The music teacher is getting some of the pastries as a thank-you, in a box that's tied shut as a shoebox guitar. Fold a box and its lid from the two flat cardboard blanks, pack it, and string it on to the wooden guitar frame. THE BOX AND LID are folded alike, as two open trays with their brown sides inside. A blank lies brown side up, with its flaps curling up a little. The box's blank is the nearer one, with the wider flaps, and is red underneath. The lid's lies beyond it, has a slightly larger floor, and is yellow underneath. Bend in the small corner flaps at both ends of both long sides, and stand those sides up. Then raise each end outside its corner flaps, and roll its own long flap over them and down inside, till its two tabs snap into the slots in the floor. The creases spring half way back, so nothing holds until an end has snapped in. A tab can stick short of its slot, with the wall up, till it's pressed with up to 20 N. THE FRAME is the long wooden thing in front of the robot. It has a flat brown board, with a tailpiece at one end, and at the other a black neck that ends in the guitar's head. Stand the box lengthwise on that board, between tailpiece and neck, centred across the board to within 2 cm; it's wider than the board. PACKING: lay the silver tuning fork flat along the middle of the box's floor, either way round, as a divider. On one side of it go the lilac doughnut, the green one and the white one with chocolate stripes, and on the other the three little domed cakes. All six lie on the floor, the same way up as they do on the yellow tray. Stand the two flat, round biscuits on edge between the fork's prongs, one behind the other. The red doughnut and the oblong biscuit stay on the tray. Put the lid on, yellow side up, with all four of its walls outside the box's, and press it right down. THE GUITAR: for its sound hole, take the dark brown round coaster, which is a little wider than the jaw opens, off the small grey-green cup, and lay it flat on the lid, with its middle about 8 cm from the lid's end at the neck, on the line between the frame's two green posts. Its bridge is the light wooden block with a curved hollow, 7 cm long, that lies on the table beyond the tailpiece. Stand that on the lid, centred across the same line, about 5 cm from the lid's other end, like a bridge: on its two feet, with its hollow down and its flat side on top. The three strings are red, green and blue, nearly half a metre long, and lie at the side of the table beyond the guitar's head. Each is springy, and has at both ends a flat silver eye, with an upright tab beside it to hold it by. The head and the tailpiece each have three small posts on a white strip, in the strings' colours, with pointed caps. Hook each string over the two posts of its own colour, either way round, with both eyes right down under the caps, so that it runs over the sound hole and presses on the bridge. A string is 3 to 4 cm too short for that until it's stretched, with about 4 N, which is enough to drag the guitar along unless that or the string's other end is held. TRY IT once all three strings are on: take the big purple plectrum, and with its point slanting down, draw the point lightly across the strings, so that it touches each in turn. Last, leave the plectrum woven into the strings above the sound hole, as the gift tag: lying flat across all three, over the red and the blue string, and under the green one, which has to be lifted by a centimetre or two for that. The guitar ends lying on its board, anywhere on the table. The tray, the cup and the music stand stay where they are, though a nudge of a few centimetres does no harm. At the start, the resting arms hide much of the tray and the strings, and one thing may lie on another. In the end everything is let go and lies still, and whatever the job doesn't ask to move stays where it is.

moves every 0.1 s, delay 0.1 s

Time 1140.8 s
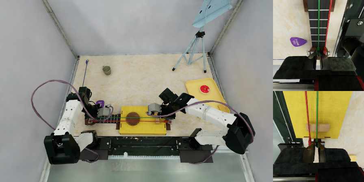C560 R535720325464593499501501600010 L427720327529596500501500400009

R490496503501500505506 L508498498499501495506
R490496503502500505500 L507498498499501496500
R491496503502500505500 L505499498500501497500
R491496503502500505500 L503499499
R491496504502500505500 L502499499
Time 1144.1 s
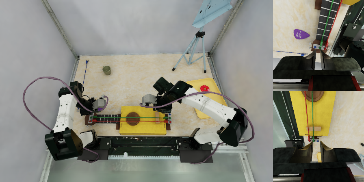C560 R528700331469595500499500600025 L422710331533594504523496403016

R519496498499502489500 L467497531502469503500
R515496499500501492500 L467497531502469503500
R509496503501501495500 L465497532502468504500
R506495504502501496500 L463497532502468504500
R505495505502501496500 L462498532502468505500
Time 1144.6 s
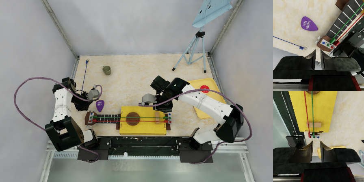C560 R531699330477597498500502600025 L413711339530595513554494416016

R505495505502501497500 L461498531501468505500
R505495504502501497500 L461499530501467506500
R505495504502501497500 L460500529501467506500
R505495504502501497500 L461504527501466506500
R505495504502501497500 L461507525501466506500
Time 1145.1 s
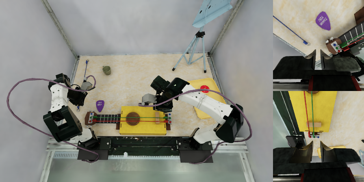C560 R531699330477597499500502600025 L403712347523595519580493440016

R505495504502501497500 L462512523501466506506
R505495504502501497500 L462515521502466506506
R504495504 L463517519502467507507
R502496504 L467518516502470507500
R501498502 L471519512502474506500
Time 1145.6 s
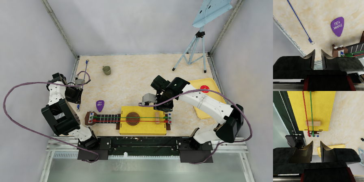C560 R532698331479598500501500600025 L394717352514596524595494471023

L478515508501481505500
L479513507501483505500
L480511507501485505500
L480512506500485505500
L481513504500486504500
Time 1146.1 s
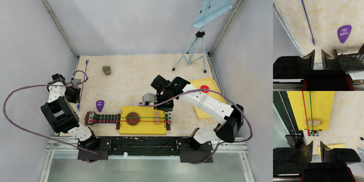C560 R533698331480598501501500600025 L391722354508596526599495488024

L481513504500486504500
L482513503500486505500
L482512503500487505500
L484509503500490505500
L485506503500492504500
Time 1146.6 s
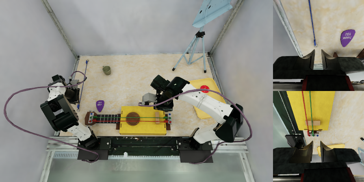C560 R533698331480598500501500600025 L389725355505597526600495499024

L486505503500494504500
L486504503500494504500
L486504503500495505500
L486503503501495505500
L486503503501495505500
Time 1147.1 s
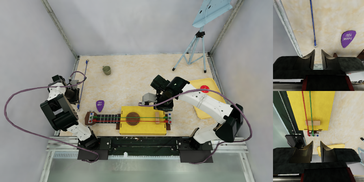C560 R533698331480598500501500600025 L388726355505597525600495500024

L487503503501495505500
L487503502500495504500
L487503502500495504500
L487503502500495504500
L487503502500495504500
L487503502500495504500
L488503502500495504500
L489502502500496504500
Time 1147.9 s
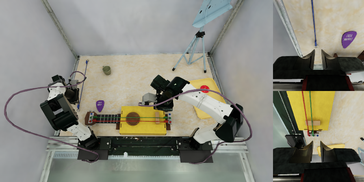C560 R533698331480598500501500600025 L387726355503597525600496502024

L492501503501497503500
L494500503501498503500
L495500502
L495500502
L496500502
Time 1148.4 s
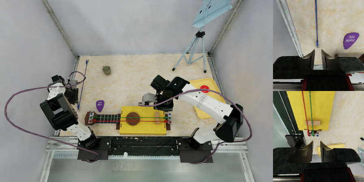C560 R533698331480598500501500600025 L386726355501597525600498504024

L496500501
L496500501
L496500501
L496500501
L496500502
L497500501
L498500501
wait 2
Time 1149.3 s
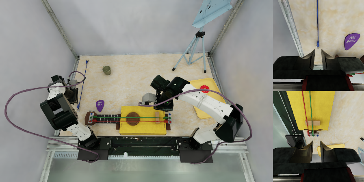C560 R533698331480598500501500600025 L385726355500597526600499504024

hold
L499509501
L499517501
L499521501
L499521501
L498516503
L498512504
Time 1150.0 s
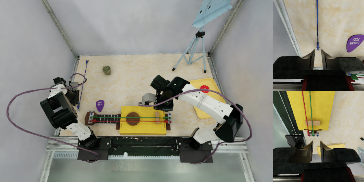C560 R533698331480598500501500600025 L385732355500597525600499505024

L498508503
L499508502
L500509501
L500511500
L500512500
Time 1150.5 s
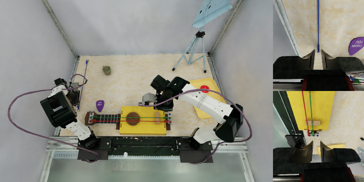C560 R533698331480598500501500600025 L385735356499597526600500505024

L500509501
L500505501
L500502501
hold
hold
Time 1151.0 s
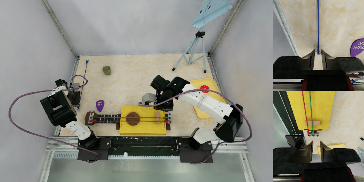C560 R533698331480598500501500600025 L385737356499597526600500505024

hold
L501502499
L501502499
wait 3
L501501500500501500490
L501501500500501500490
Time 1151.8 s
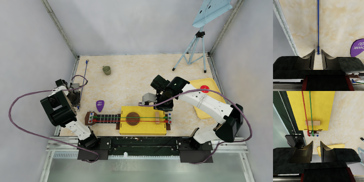C560 R533698331480598500501500600025 L385738356499597526600500505023

L501501500500501500492
hold
hold
hold
L500500500500501500486
L500500500500501499486
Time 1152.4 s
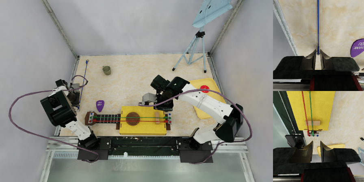C560 R533698331480598500501500600025 L385738356499597526600500505011

L500500500500501499493
L500500500500501499495
L500500500500501499495
L500500500500501499495
hold
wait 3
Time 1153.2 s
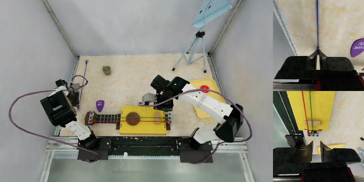C560 R533698331480598500501500600025 L385738356499597526600500505006

hold
hold
hold
L503475500
L505451500
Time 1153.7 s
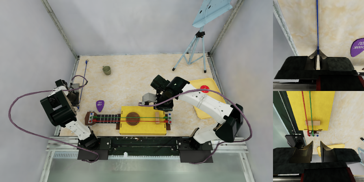C560 R533698331480598500501500600025 L385738356500597526600499504006

L508429499
L510413500502499502495
L519422495503505502495
L527439488501509500495
L532463483499517498495
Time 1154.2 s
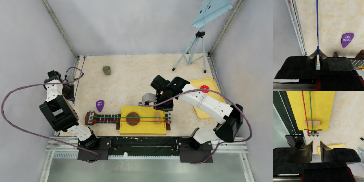C560 R533698331480598500501500600025 L385715357499596528600500502006

L531475483498523498495
L529480488501527498495
L528479492504529499495
L530480493506530499495
L531481493507531499495
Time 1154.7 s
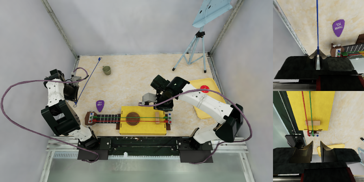C560 R533698331480598500501500600025 L394710352510597522597496477006

L532485491506531499495
L534489488505531498495
L535492486503531498495
L535493485503531497495
L535493485503531497495
